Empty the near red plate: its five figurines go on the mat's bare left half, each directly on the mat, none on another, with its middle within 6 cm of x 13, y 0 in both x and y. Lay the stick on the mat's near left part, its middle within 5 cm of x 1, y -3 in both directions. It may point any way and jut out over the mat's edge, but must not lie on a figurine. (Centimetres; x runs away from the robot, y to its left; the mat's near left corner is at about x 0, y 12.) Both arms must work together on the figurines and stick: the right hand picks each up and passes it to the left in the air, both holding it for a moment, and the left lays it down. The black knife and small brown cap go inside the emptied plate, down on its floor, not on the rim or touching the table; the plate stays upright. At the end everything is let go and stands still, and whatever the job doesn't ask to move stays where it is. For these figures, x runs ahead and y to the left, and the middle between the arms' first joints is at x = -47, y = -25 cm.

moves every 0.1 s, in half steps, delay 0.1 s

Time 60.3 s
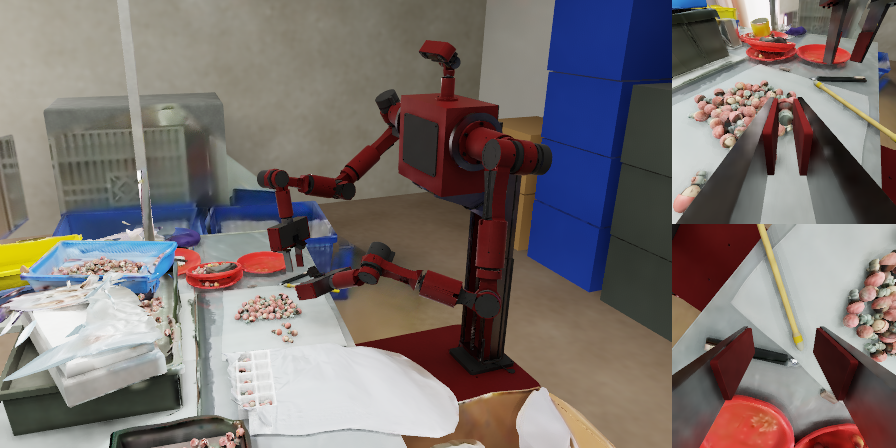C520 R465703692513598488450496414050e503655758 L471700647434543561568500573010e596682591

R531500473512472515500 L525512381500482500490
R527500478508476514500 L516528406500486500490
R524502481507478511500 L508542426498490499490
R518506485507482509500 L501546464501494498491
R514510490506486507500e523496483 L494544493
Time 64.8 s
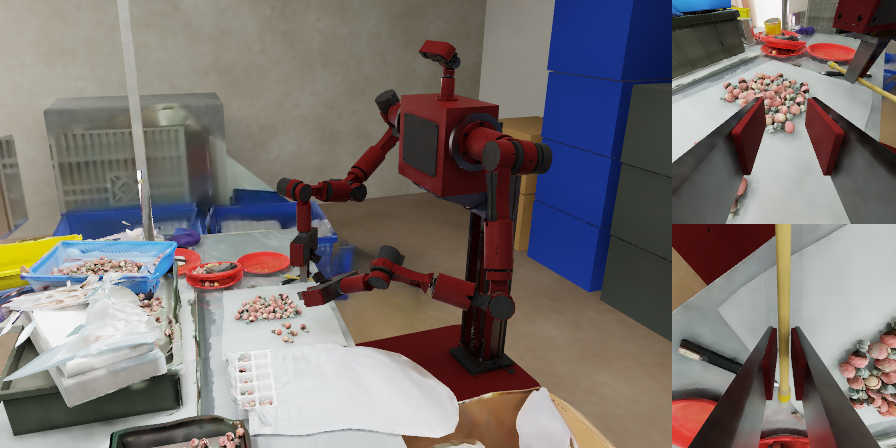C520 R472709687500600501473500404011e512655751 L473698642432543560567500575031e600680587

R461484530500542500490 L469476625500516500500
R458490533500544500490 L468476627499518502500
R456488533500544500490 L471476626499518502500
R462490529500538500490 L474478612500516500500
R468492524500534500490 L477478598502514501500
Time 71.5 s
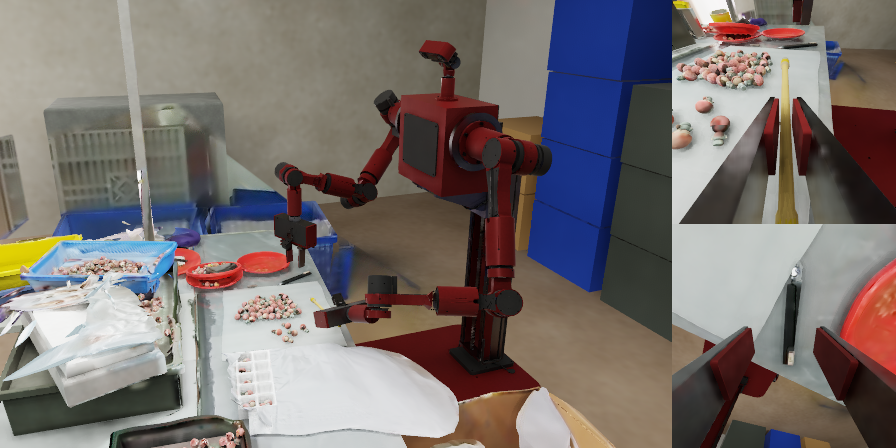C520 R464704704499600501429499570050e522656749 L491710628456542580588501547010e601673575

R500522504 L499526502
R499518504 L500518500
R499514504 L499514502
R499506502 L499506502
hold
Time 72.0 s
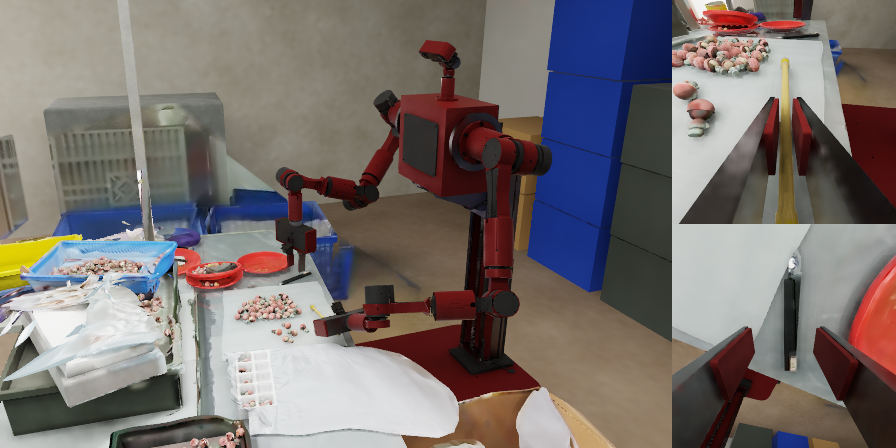C520 R464708704499600501431499573050e523658749 L491715629457542580588501547010e600674577

hold
hold
R500508500500500500480 L500500500500500500514
R499514502500500500480 L500500500500500500514
R499522504500500500493 L500500500500500500505
R499526504
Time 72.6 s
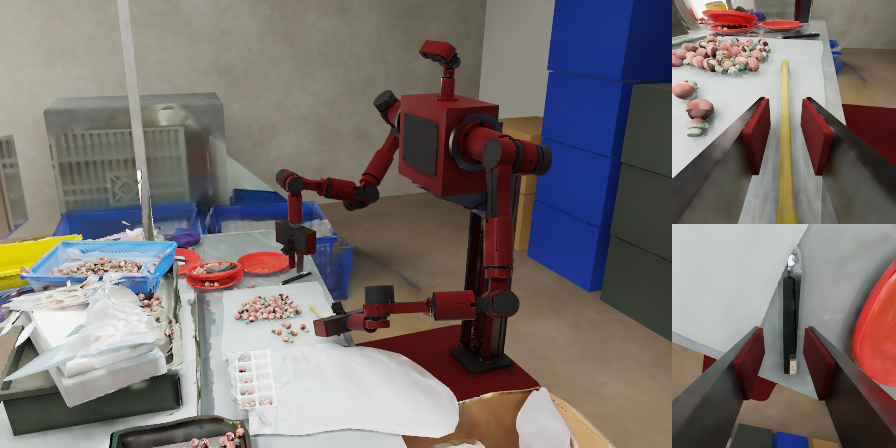C520 R464710705499600501431499573032e524659750 L491715629457542580588501547024e601674577

R499522504 L506490489
R499518504 L510478478
R498520506 L513458477
R498522506 L511442481
R499518504 L507450488
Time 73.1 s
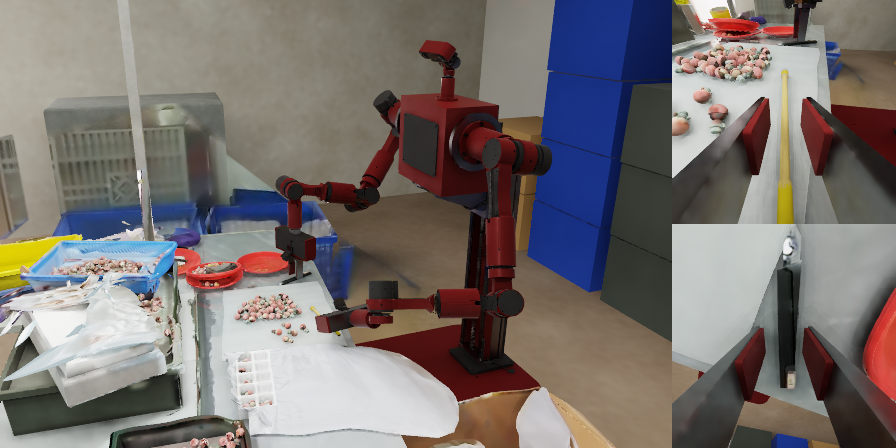C520 R463716706499600501431499573031e524661751 L493709626457542580588500548024e602672574

R499514504 L503464492
R499506502 L501482496
L501496498
hold
hold
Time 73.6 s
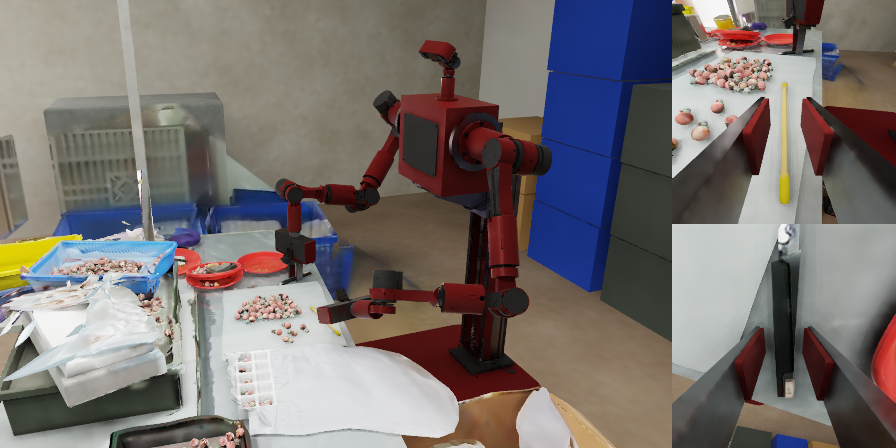C520 R463718706499600501431499573031e524662752 L494703624457542580588500548024e604670571

R500500500500500500477
R502500501500500500477
R502500501500500500492
R500500500500500500492
R500500500500500500492
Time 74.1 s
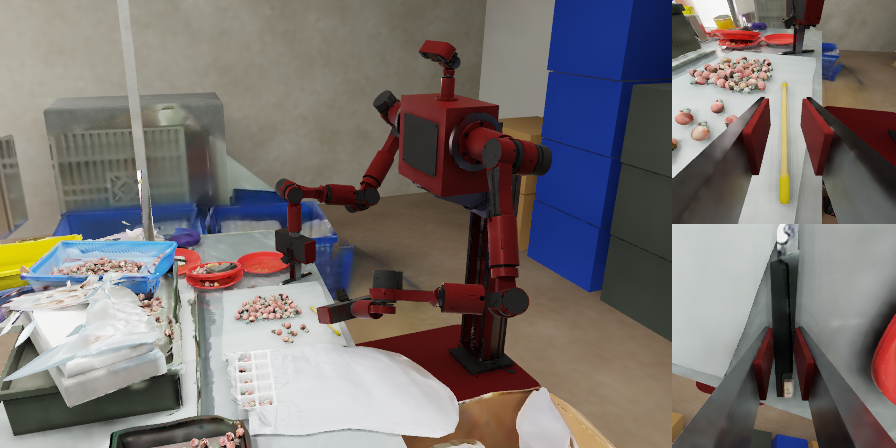C520 R463718706499600501431499573017e524661752 L494703624457542580588500547024e604670571

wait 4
R500484500
R500466500
R483452511
R468444524
R438466547
R411490567
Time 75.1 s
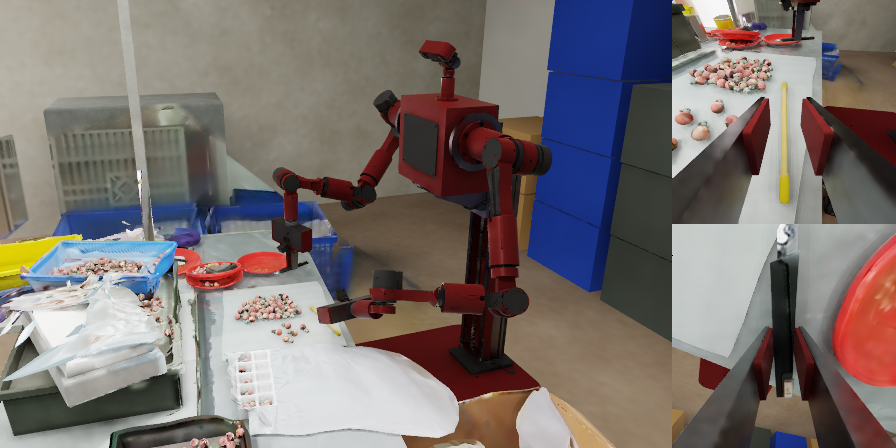C520 R458709710499600500431499572017e519659752 L494703624457542580588500547024e604670571

R404500575
R408500570
R419506564
R433510554
R461524537
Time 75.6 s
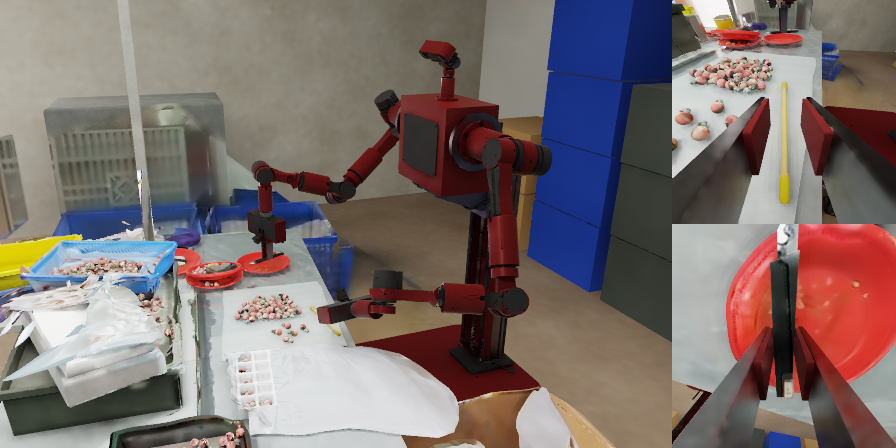C520 R436709728499600501431499573017e504658761 L494703624457542580588500547024e604670571

R482536521
R497536509
R497528508
R499518504
R499512504
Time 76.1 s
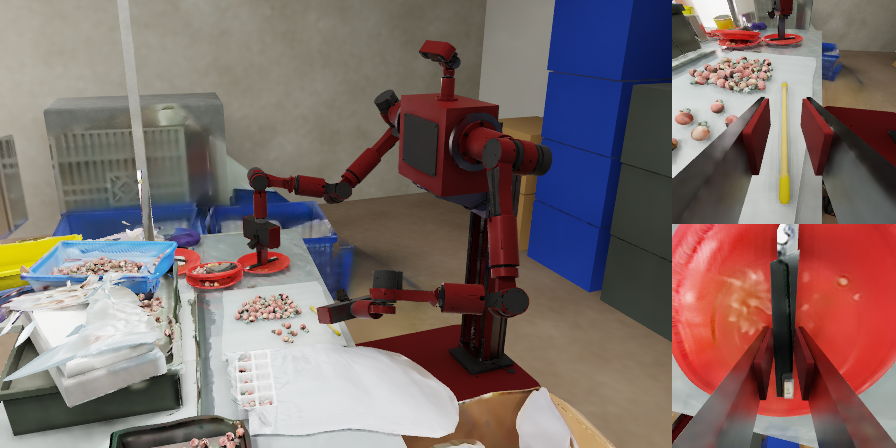C520 R432716732499600501431499573017e501660765 L494703624457542580588500547024e604670571

R499506502
hold
hold
hold
R500500500500500500515
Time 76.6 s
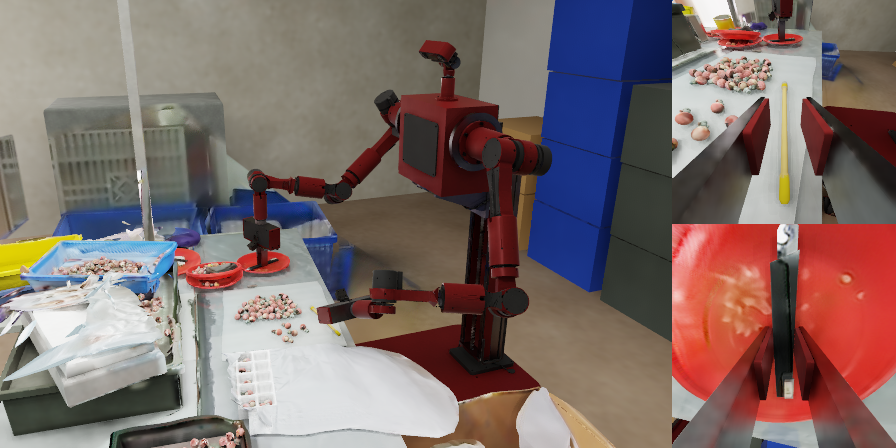C520 R432717732499600501431499573017e501660766 L494703624457542580588500547024e604670571

R500500500500500500515
R500500500500500500505
hold
hold
hold
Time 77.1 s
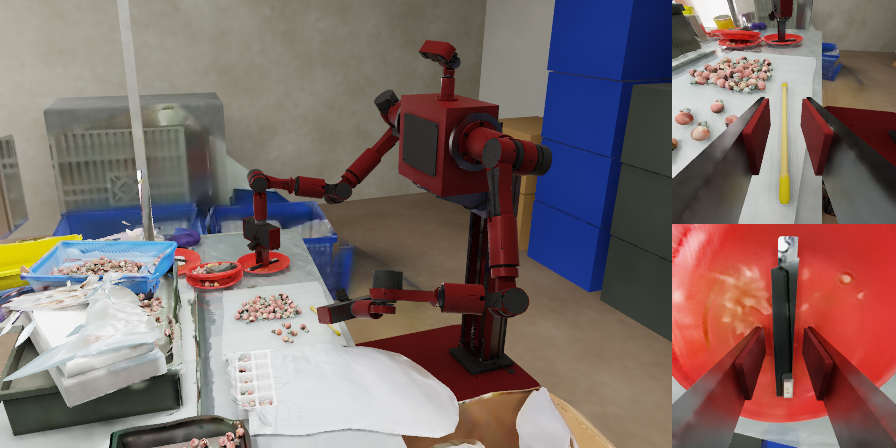C520 R432717732499600501431499573031e501660765 L494703624457542580588500547024e604670571

R500484500
R500466500
R499448480497506503500
R497438461496508505500
R496462424494516511500
R495484392490524516500
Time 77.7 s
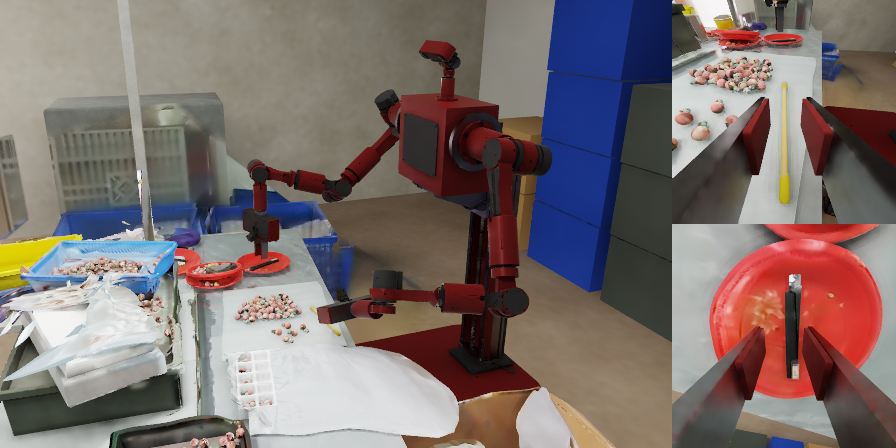C520 R431707726496600498436499576031e501656762 L494703624457542580588500547024e604670571

R499494380488522515500
R499494382490522516500
R499494397491520512500
R497494416492516510500
R496494435494512511500
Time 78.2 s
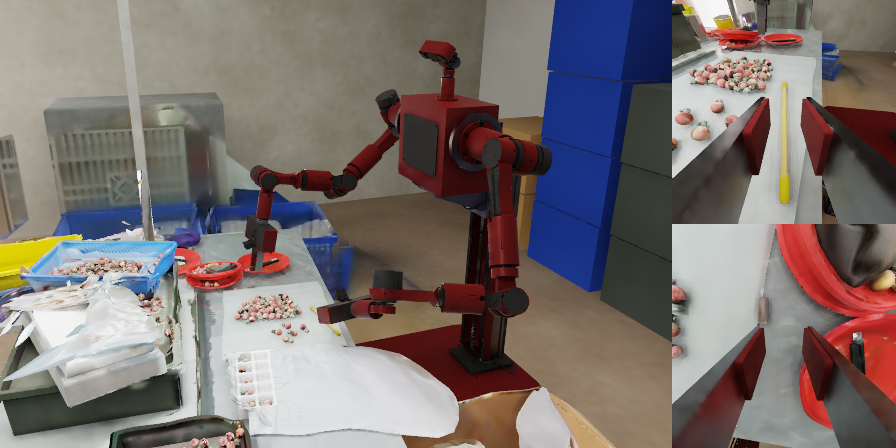C520 R430705698482598492454499589031e504648752 L494703624457542580588500547024e604670571

R499496451495510507500
R498510476499506504500
R496518499
R498518506
R499512502
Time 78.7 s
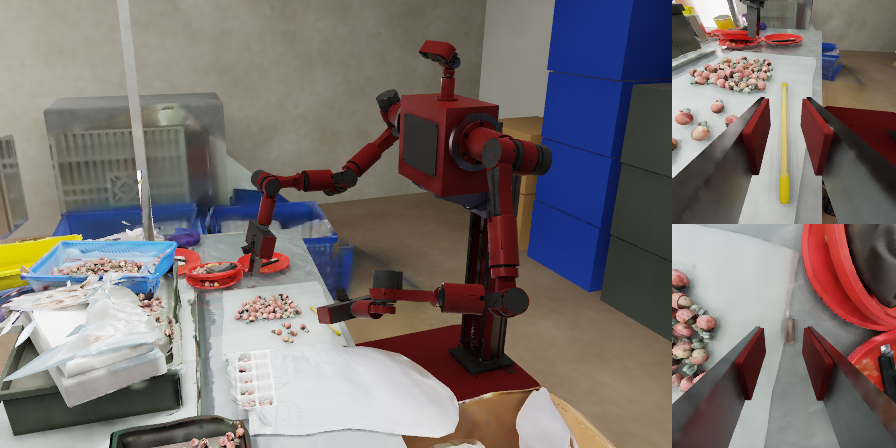C520 R430707690477597490459499591031e504644749 L494703624457542580588500547024e604670571

R499506502
R500502500
hold
hold
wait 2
R493510495496502505490
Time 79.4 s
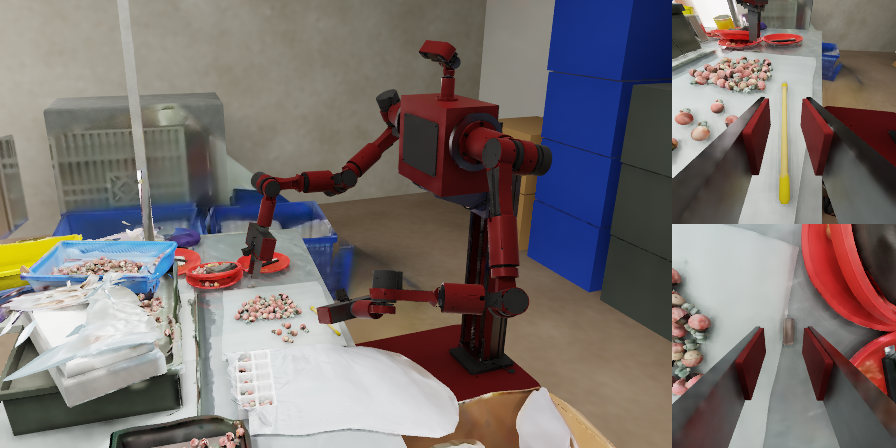C520 R430708690477597490459499591031e504645750 L494703624457542580588500547024e604670571

R484520492493502512490
R491526497497502509500
R497528503
R496526505
R495526507
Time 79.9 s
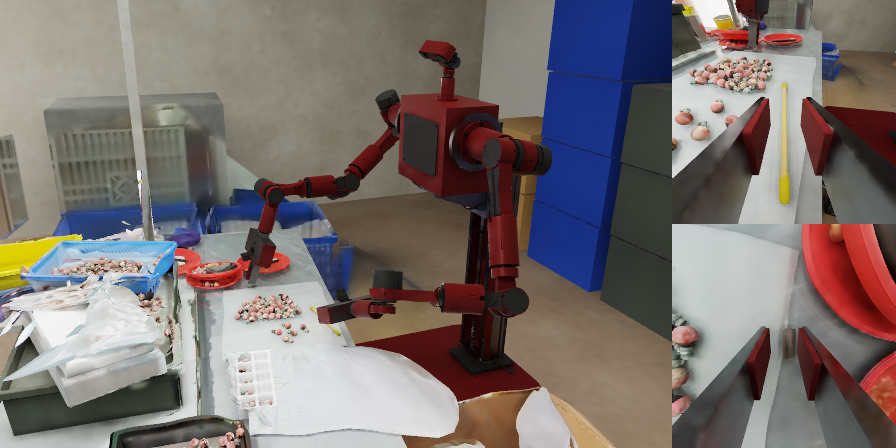C520 R427714689471595488460500592023e506649751 L494703624457542580588500547024e604670571

R499518504
R500514504
R499506502
hold
hold
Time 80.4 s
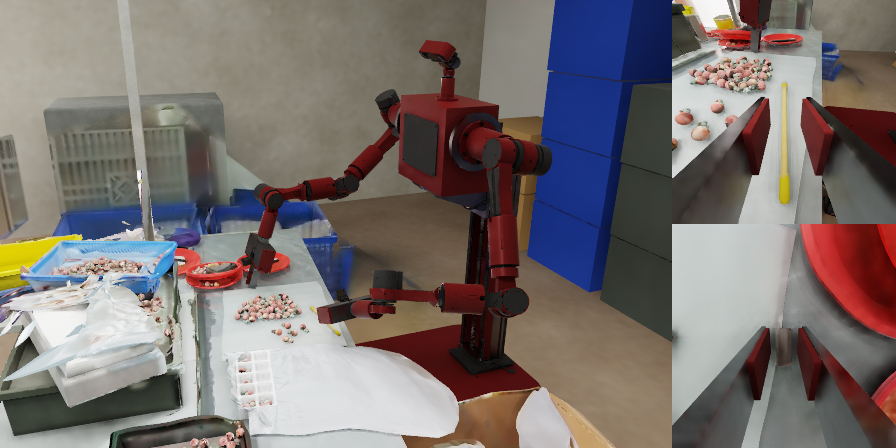C520 R427718690471595488461499592022e506650752 L494703624457542580588500547024e604670571

hold
hold
R500500500500500500484
R500500500500500500484
R500500500500500500494
R500500500500500500494
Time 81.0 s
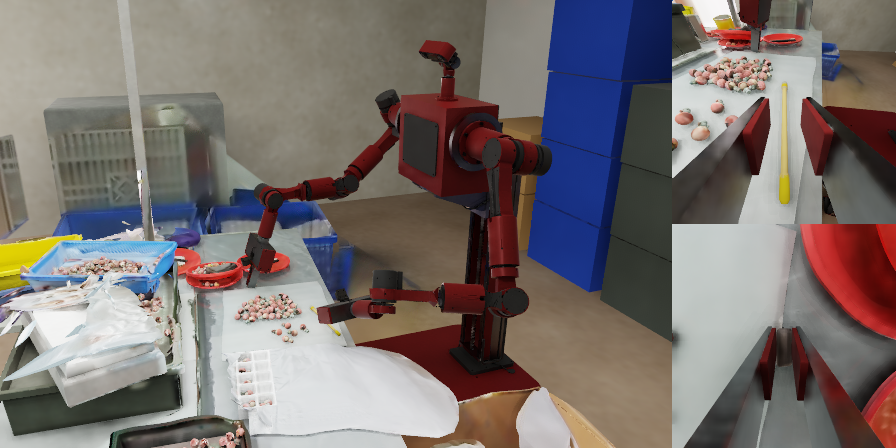C520 R427717690471595488461499592012e506650752 L494703624457542580588500547024e604670571

R500500500500500500495
hold
hold
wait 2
R500484500
R500466500
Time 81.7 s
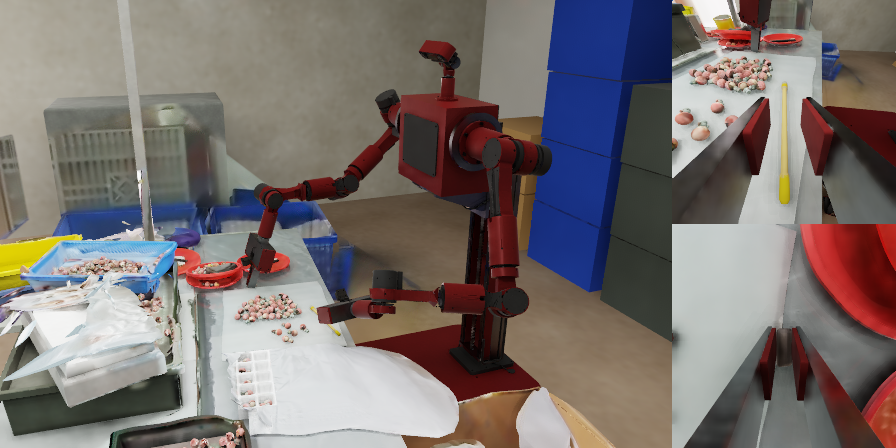C520 R427717690471595488461499592012e507650752 L494703624457542580588500547024e604670571

R507450515499512502490
R512446532500524500490
R527470565500548500490
R537494597500570500490
R545506604501574498490
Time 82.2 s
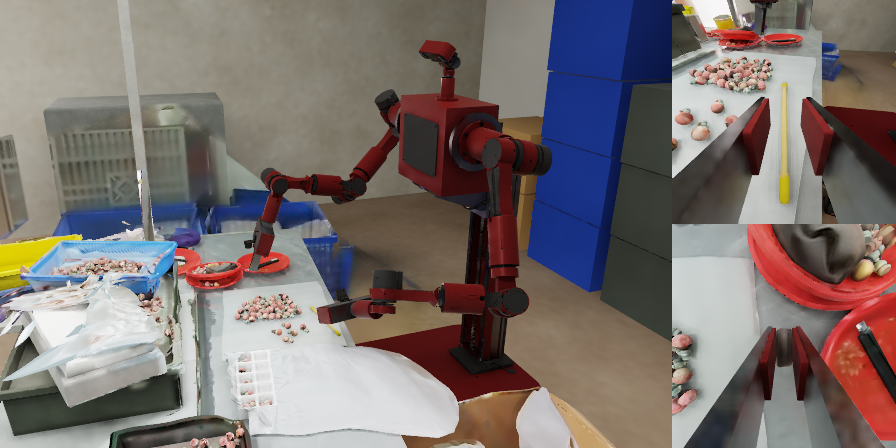C520 R430707701468595496488500599012e513653750 L494703624457542580588500547024e604670571

R541504603500572500490
R534508587500562500490
R527512572501550498490
R513526545500528500490
R502540522500508500490
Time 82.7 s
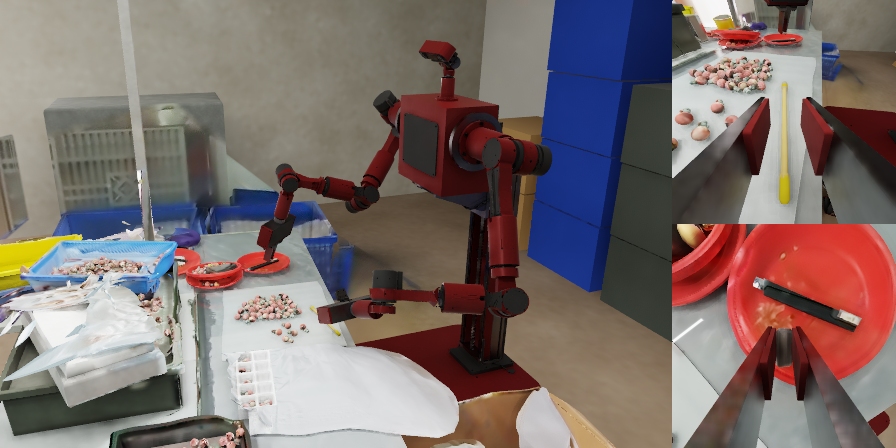C520 R438709724471595514543500590012e524660751 L494703624457542580588500547024e604670571

R498536510
R497528508
R498518506
R500512504
R500506500
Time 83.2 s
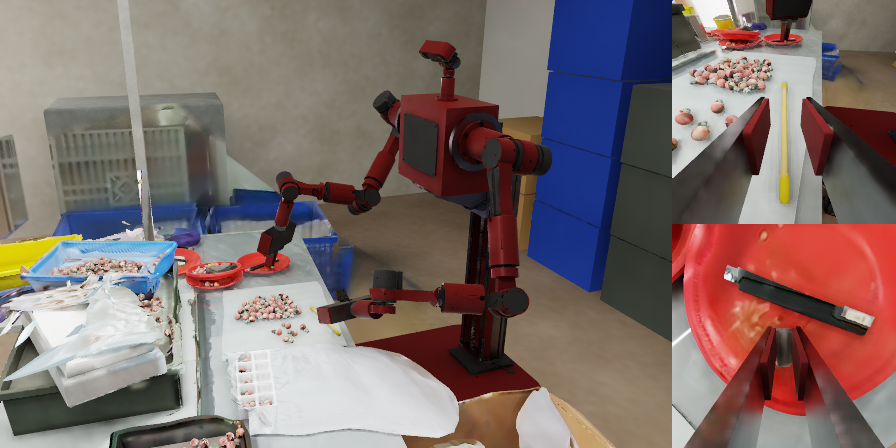C520 R438716726472595514545500589012e525663754 L494703624457542580588500547024e604670571

hold
hold
hold
R500500500500500500515
R500500500500500500515
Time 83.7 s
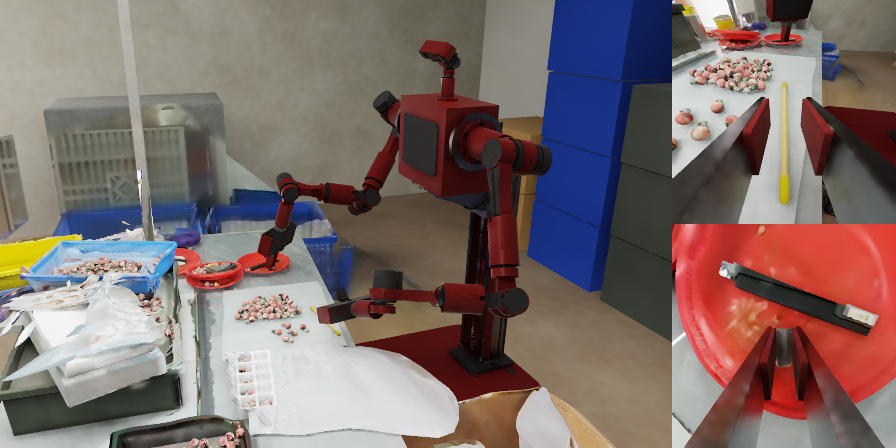C520 R439717726472595514545500589017e526663754 L494703624457542580588500547024e604670571

R500500500500500500505
hold
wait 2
R502484501
R504466500
R508442501
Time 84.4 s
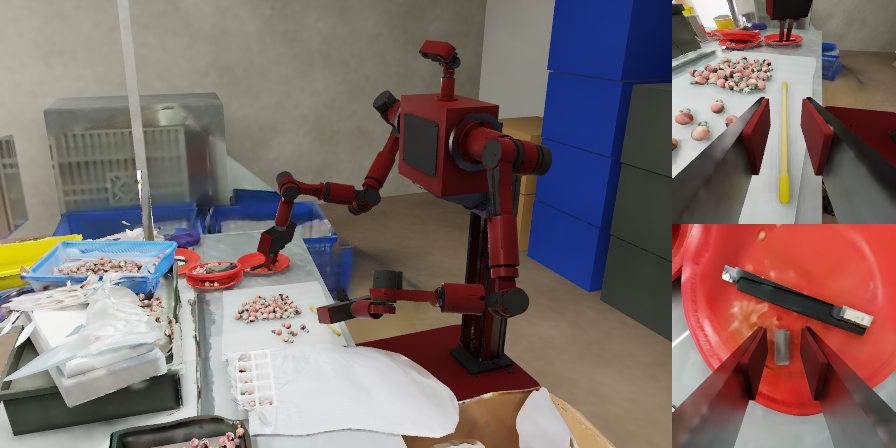C520 R439715727472595514545500589027e526663753 L494703624457542580588500547024e604670571

R511424506
R516430514
R520442522
R517460517
R510472512
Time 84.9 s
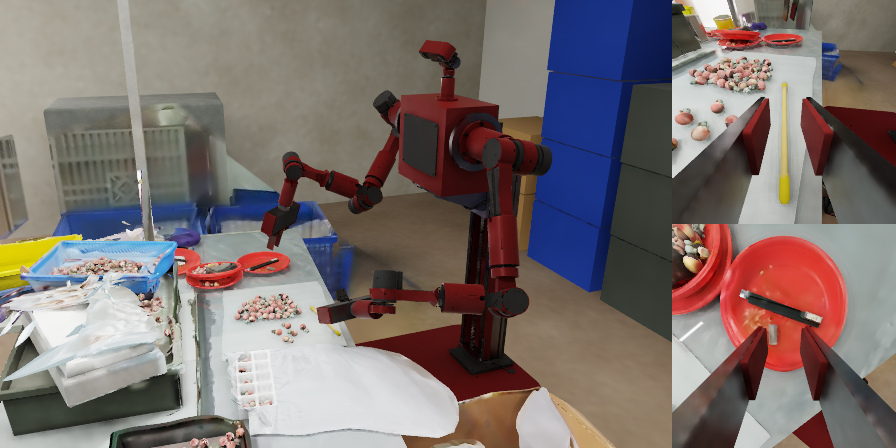C520 R442698730472595514545500589027e527660750 L494703624457542580588500547024e604670571

R506486507
R502496501
hold
hold
hold
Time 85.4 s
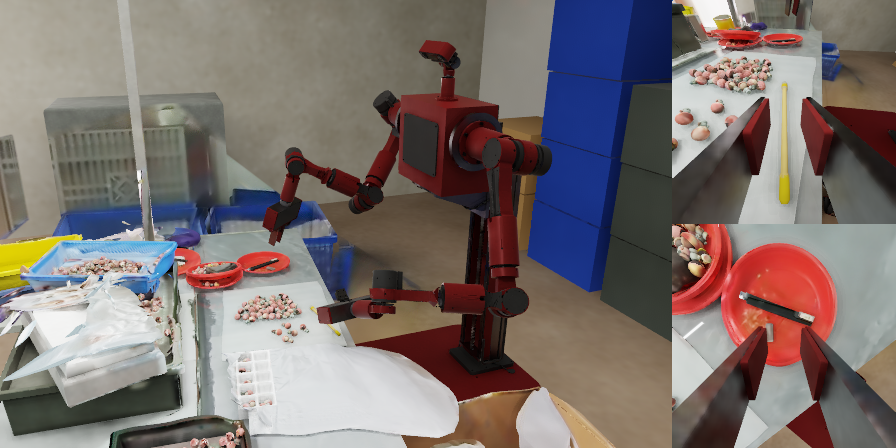C520 R443695731472595514546500589027e527660750 L494703624457542580588500547024e604670571

hold
hold
hold
hold
hold
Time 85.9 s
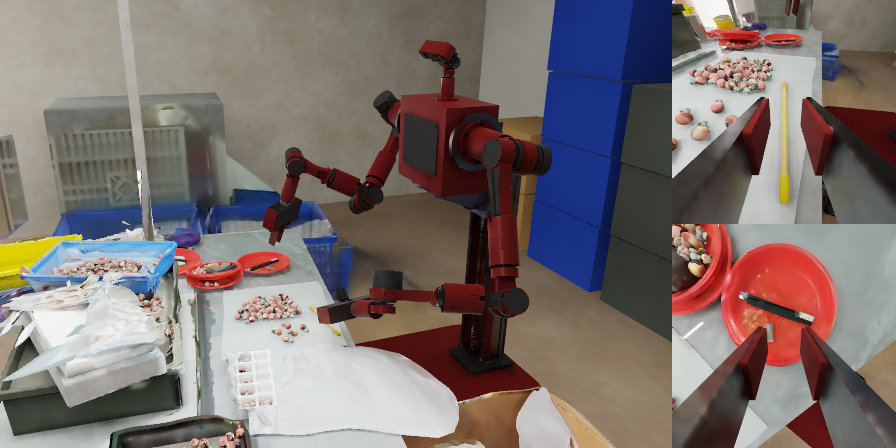C520 R443695731472595514546500589027e527660750 L494703624457542580588500547024e604670571

hold
hold
hold
hold
hold
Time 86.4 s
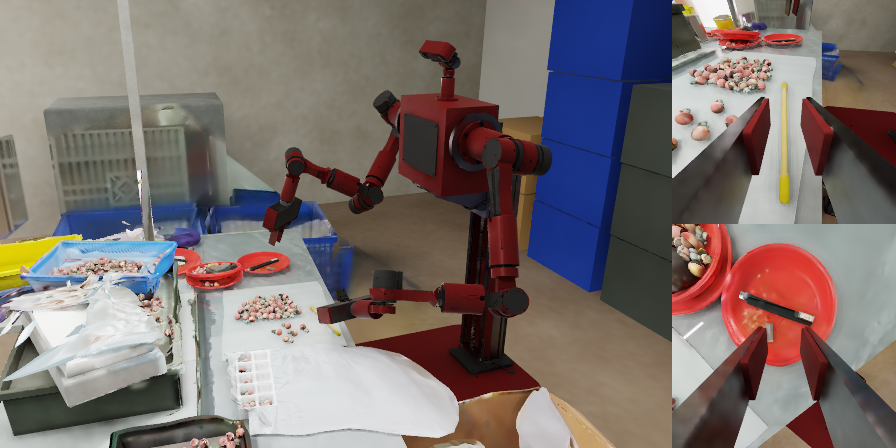C520 R443695731472595514546500589027e527660750 L494703624457542580588500547024e604670571

done
